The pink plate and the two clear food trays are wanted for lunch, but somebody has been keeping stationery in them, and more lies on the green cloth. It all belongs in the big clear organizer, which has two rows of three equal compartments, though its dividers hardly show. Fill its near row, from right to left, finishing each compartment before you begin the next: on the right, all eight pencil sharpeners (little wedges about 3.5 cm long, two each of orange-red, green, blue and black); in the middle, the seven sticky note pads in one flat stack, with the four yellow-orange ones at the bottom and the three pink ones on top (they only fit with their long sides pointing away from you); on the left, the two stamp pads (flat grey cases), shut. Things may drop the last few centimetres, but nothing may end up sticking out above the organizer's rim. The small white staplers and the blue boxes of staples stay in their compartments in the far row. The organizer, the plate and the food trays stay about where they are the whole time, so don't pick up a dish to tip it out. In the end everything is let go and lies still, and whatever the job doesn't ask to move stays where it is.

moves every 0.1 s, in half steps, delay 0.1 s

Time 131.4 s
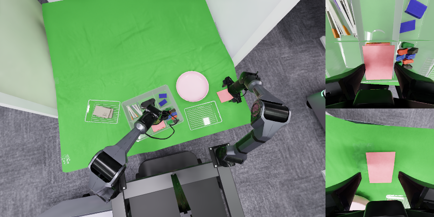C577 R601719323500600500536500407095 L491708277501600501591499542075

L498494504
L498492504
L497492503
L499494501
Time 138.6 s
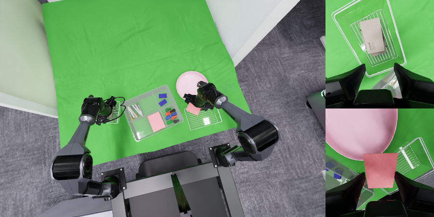C577 R543705299500600498593500464075 L422707288494600503540500592073

R347496440503418500490 L406524513501478501500
R348498439503422500490 L449518506500488500500
R351500436503426497490 L477510505
R355502438503436497490 L493502504
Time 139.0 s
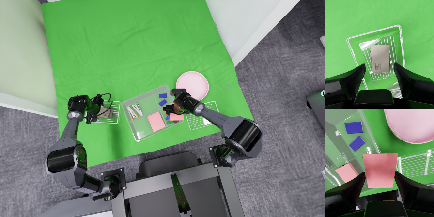C577 R517705289498600500600502508075 L408710290493600502527500596073

R361504438503442497490 L497500503
R392510450500458497490 L497500503
R419514463500470497490
R460510480500484497490
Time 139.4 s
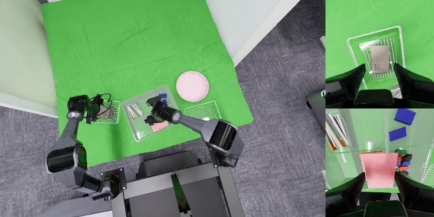C577 R495707280498600500593501537075 L407710290493600502527500596073

R485502492500492497504
R499496496501494499490
R500494497501496499493
R501494499501496499493
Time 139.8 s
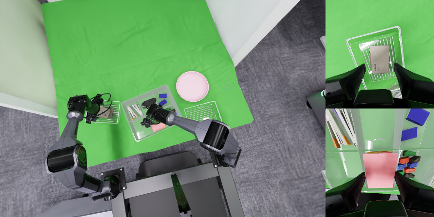C577 R491709278499600499592501540075 L407710291493600503527499596073

R503494500501496499493
R503494500
R500494500
R499494499
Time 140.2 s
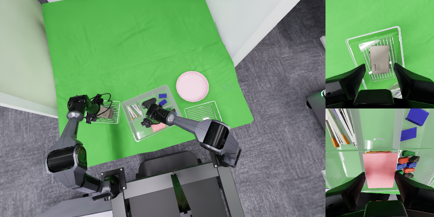C577 R492709278500600500591500541075 L407710291493600503527499596073

R499496499
R499496499
hold
hold
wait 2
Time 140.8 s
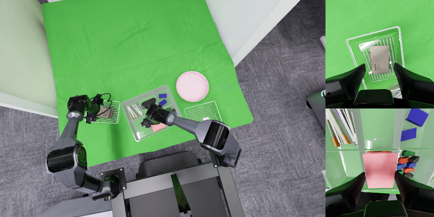C577 R491708278500600500591500542075 L407710291493600503527499596073

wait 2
R500504497
R499508496
R499514496
R500518497
R501522499
R501526499
R500526500
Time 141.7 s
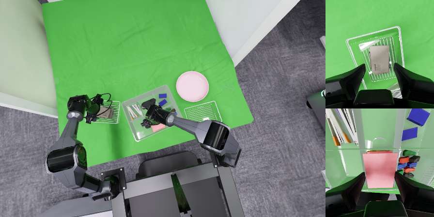C577 R491709278500600500591500542075 L407710291493600503527499596073

R500526500
R501524499
R501520499
R501518499
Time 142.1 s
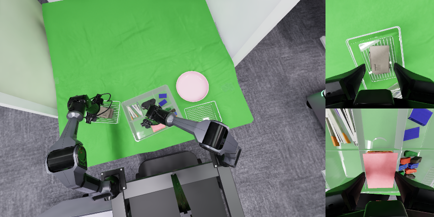C577 R491710278500600500591500542075 L407710291493600503527499596073

R501518499
R501516499499502499514
R503514497499502499505
R501508499
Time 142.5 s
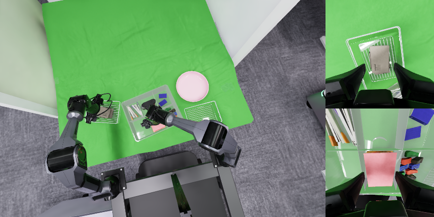C577 R491711278500600500591500542081 L407710291493600503527499596073

R503506500
hold
hold
hold
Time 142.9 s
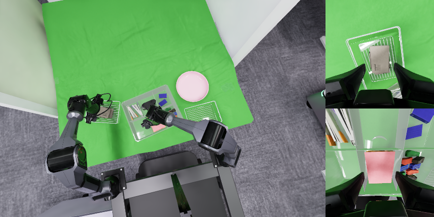C577 R491712278501600500591500542080 L407710291493600503527499596073

hold
L503510500499500496500
L504522502498500491500
L506534503495498488500
L508542503496498487500
L506538503498498491500
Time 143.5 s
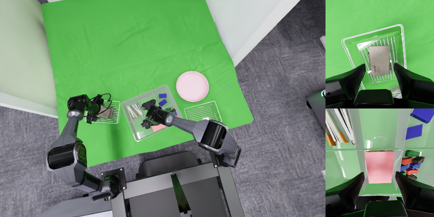C577 R491712278501600500591500542080 L408714291497600501527500596073

L506532503
L503520503
L501512504
L501506501
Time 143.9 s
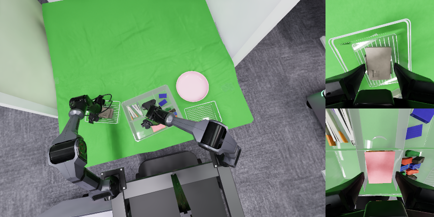C577 R491712278501600500591500542080 L408719291499600500526500596073

hold
hold
hold
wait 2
L503500500501500499477
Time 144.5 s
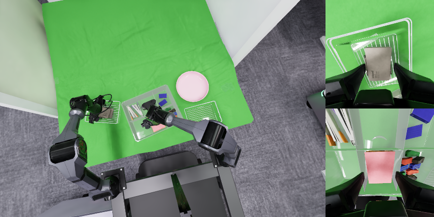C577 R491712278501600500591500542080 L408719291499600500526500597073

L501500499500500500477
L501500499500500500488
L500500497500500500492
L501500499500500500492
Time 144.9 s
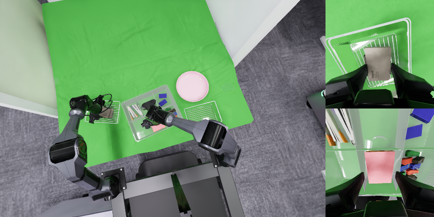C577 R491712278501600500591500542080 L408719292500600501526500597059

L500500497500500500492
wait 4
R507482499 L504482496
R514466501 L507464496
R559452502500508500500 L536436486499510499490
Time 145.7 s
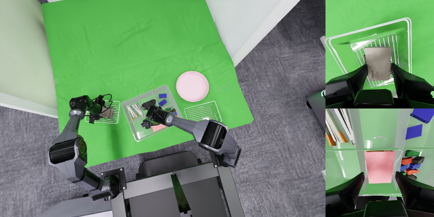C577 R491712278500600500591500542080 L408719291500600501526499597059

R602444507500516500500 L562416476499516499490
R643452510499526499500 L605422460497536500490
R658460515500530500500 L635440449497550500490
R664464515500536500500 L650466441497564500490
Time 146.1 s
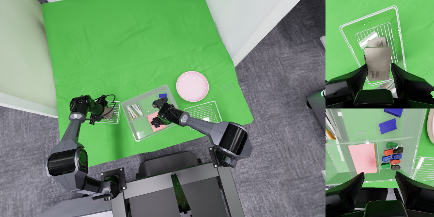C577 R508704278501600499594499534080 L418707288500600502537499593059

R664466515501540501500 L652480438499572501490
R661466515501542501500 L651490442500576500490
R662466514501542501500 L651494445501576501490
R664464512500540500500 L648498451503568500490
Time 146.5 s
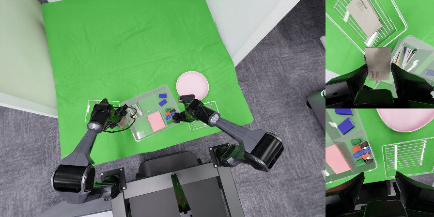C577 R536698281501600500599499511080 L444704277500600499570501571059

R665464511500536500500 L643502452503560500490
R664466507499530499500 L613508463504542499490
R660468502497526497500 L587514474504528499490
R629474498496518498500 L549510488503514500490
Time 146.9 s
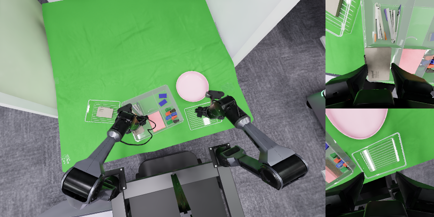C577 R563692285500600501599500488080 L465706269500600499589500546059

R598480494496510498500 L523506498
R554488494 L507504502
R523492495 L503502503
R507494496 L503500503
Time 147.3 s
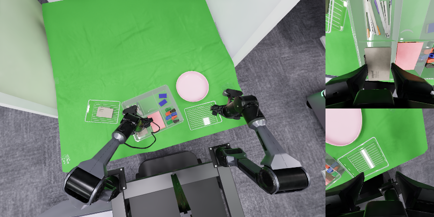C577 R578690285501600500598499481080 L469707268501600500591500542059

R502494496 L503500503
R500494497 L503500503
R500494497 L503500503
R500494497 L501498504
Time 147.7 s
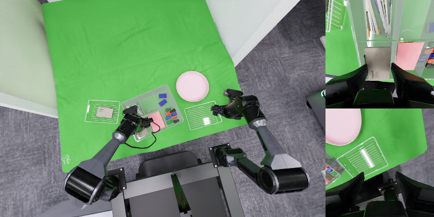C577 R578690284501600499598499481080 L469707267500600499591500542059

R500496500 L501498504
hold
R500498503
hold
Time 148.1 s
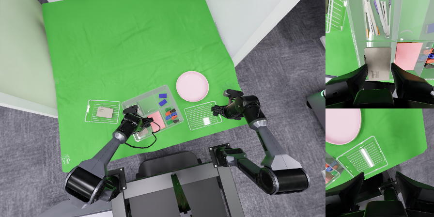C577 R578689284501600499598499482080 L469707268500600500591500542059

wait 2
L500508500
L500516500
L500530500
L499542499
L497550497
L497552497
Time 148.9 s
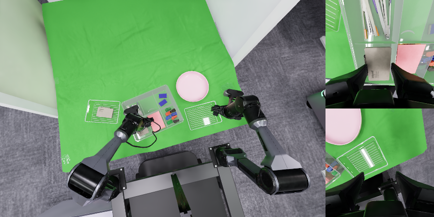C577 R578689284501600499598499482080 L470711269500600500591500542059

L499544499
L499536499
L497522497
L497514497
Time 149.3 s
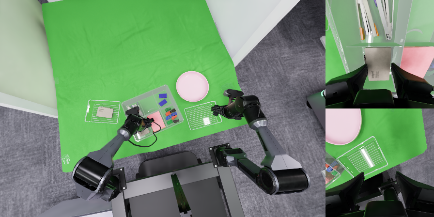C577 R578689284501600499598499482080 L470718269500600500591500542059

L496508496
L496506496
L497504494500500500514
L497504494500500500506
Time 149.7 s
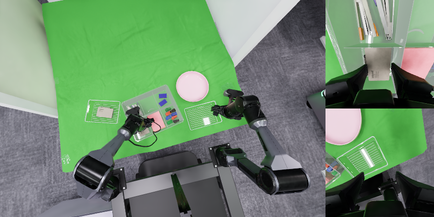C577 R578689284501600499598499482080 L470718269500600500591500542060

L496504496
hold
hold
hold
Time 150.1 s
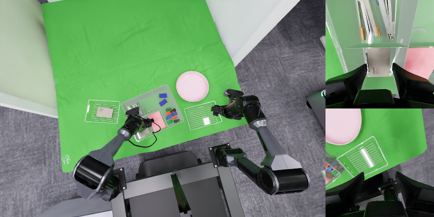C577 R578689284501600499598499482080 L469719269500600501591500542064

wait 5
L500480500
L501460499
L497432500
L494410500
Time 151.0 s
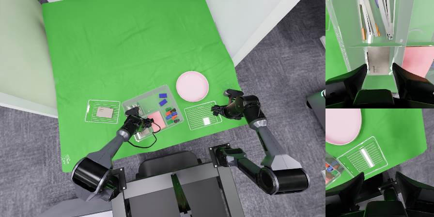C577 R578689284501600499598499482080 L469716269501600502591499542064

L467422511499490501505
L440444520499480501505
L398472534497460500500
L372486544497444500500
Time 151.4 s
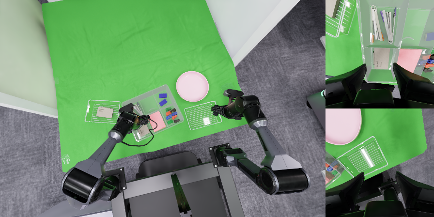C577 R578689284501600499598499482080 L463705271501600502587499549069

L356490554499426499500
L353494556499416499500
L352502555496412498500
L351508553496412498500
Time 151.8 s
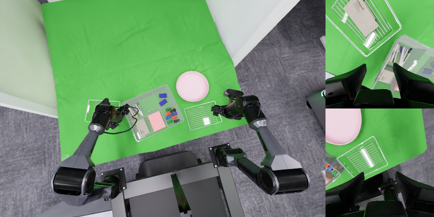C577 R578689284501600499598499482080 L440703280500600503561498579069

L359522551496424498500
L365534548496434498500
L404548534497458497500
L440556520497474497500
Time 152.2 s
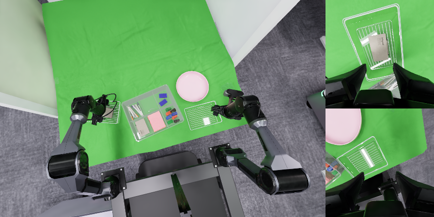C577 R578689284501600499598499482080 L416707289499600502524498597069

L475540512499488499500
L494520511
L500504511
L500500508
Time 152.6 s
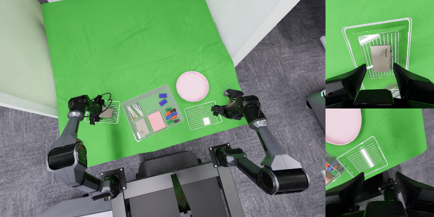C577 R578689284501600499598499482080 L411713289500600499517501599069

L500500508
L500500508
L501502507
L500502503
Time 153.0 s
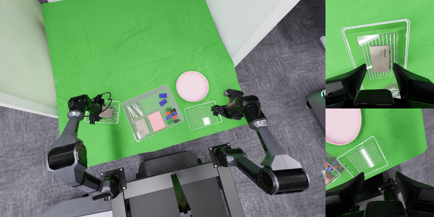C577 R578689284501600499598499482080 L410713290500600500516500599069

hold
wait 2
L503510500
L506522500500496500500
L508534500500494500500
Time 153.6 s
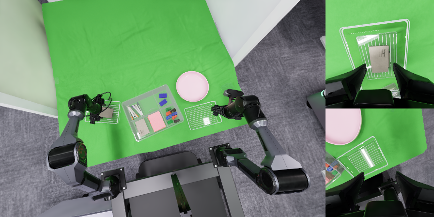C577 R578689284501600499598499482080 L410714291500600501515499599069

L510544496497492500500
L510542493
L507536496
L504524496
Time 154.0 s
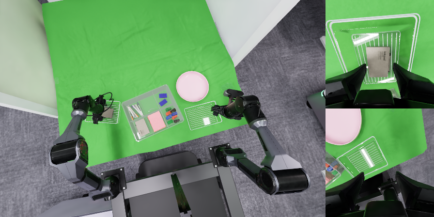C577 R578689284501600499598499482080 L411720291500600501511499599069

L503516497
L504508496
L504506496
L504504496
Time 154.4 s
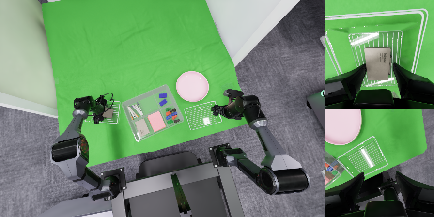C577 R578689284501600499598499482080 L411722291500600500510500599069

L504504496
L504502496
L504502496
L503502494500502500481
L502502496500502500481
L500500497500500500490
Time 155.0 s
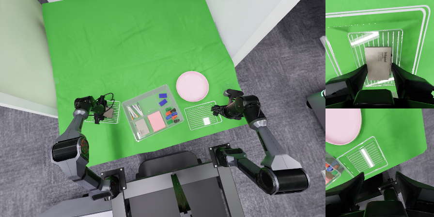C577 R578689284501600499598499482080 L412722291500600500511500599060

L500500497500500500492
L500500497500500500492
L500500497500500500492
hold
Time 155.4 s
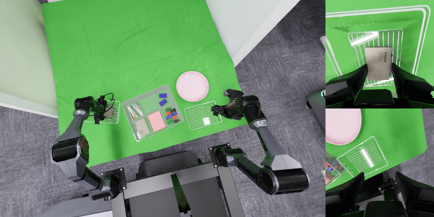C577 R578689284501600499598499482080 L412722291500600501511499599059

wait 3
L503482497
L504462496
L523424490500508500490
L543392485500514500490
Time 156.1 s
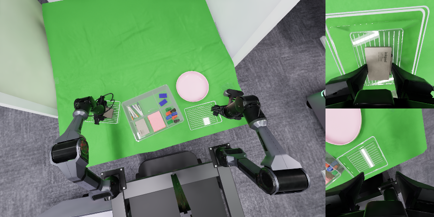C577 R578689284501600499598499482080 L412720290500600500511500599059

L582392471500534500490
L612406456500550500490
L637438445499572501490
L647460441499586501490
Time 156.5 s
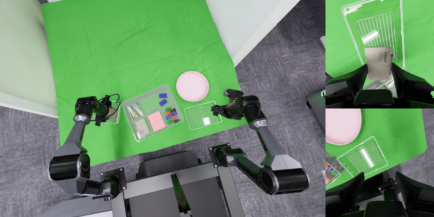C577 R578689284501600499598499482080 L426704286500600501530499595059

L651480440499594501490
L652490441501596501490
L648502445503586500490
L644510449504576499490
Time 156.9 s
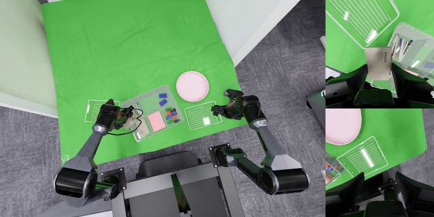C577 R578689284501600499598499482080 L451702274500600498573501568059

L609522468504552499490
L579530482504532499490
L543522496504516499490
L518512502504506499490
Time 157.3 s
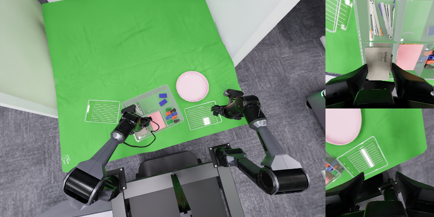C577 R578689284501600499598499482080 L468706268500600499590501544059

L507502507
L502498509
L502498509
L504498507
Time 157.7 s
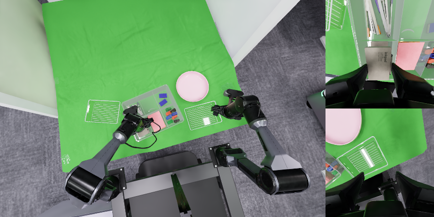C577 R578689284501600499598499482080 L470707267500600499590500543059

L504498507
L503498506
L501498504
L501498504
L501498504
L501498504
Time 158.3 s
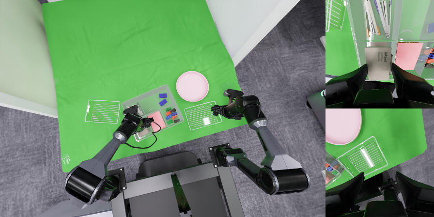C577 R578689284501600499598499482080 L470707268501600500590499543059

hold
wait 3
L499508499
L497514497
L497528497
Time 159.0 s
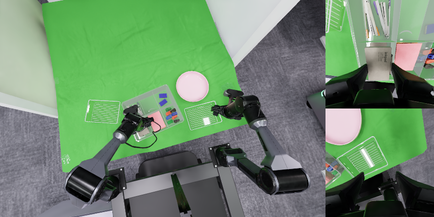C577 R578689284501600499598499482080 L470707268501600501590499543059

L497540494
L497548494
L496550496
L497542497
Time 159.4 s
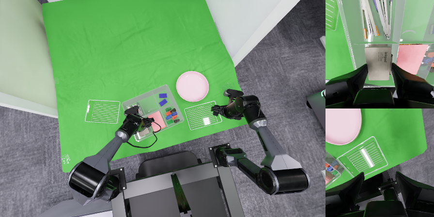C577 R578689284501600499598499482080 L470713269501600501590499543059

L499534499
L497522497
L496514496
L496508493
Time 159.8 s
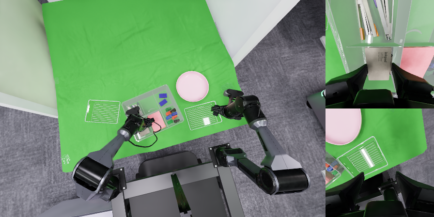C577 R578689284501600499598499482080 L470717269501600501590499543059

L496506493
L496506493496500501514
L496506493496500501506
L495504494
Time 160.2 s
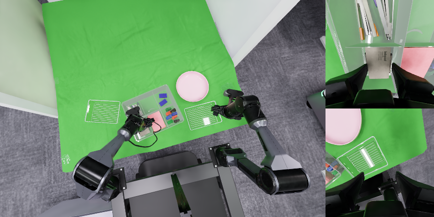C577 R578689284501600499598499482080 L470718269501600501590499543064

L499504496
L499502496
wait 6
L499480499
L499462499
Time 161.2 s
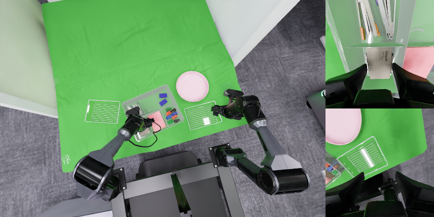C577 R578689284501600499598499482080 L470718269500600500591500542065

L489418494
L482382492
L457372480503500500530
L435382465503500500530
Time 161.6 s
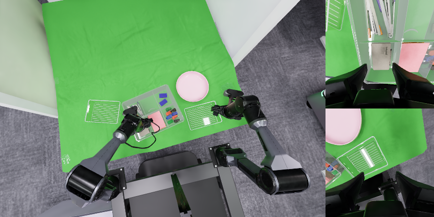C577 R578689284501600499598499482080 L468707267500600500591500542071

L406418448500500500517
L386448436
L399472441
L421482453
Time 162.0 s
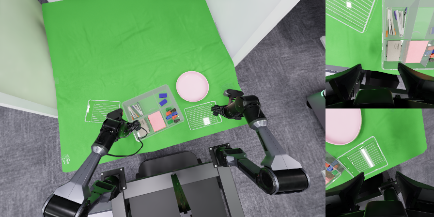C577 R578689284501600499598499482080 L452694259500600500590500543094

L459488473
L483490488
L497492497
L499492499
